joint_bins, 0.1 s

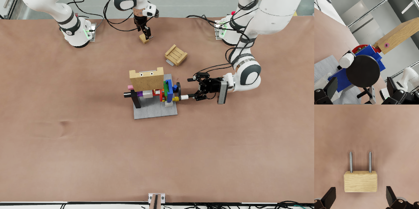R joints 46 15 40 -146 -26 155 -17, 7 -80 50, 2 1 -100, 80 60 2, 88. L joints -27 29 14 -135 -111 91 105, 462 165 170, 11 -99 0, -56 -6 83, 89. Camera 827 30 932, -34 -2 -94, 0 100 -2

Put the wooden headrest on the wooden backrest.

130 130 126 129 126 129 130 254 128 128 128 128 128 128 128 255
